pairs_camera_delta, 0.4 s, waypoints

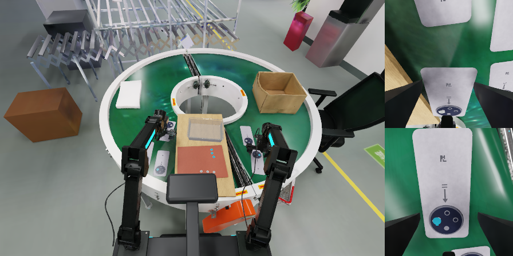R 391 164 1045, -2 63 78, -98 -15 10, 83. L -169 49 1061, 7 30 95, -98 -15 11, 74. Camera 922, 2 -64 -76

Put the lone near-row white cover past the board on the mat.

R: position x=+7 y=-1 z=+5 rotation rx=+1.0 ry=-1.3 rz=-1.3 grip=+1 | L: position x=-12 y=+8 z=+32 rotation rx=+1.7 ry=-6.0 rz=-6.8 grip=-15
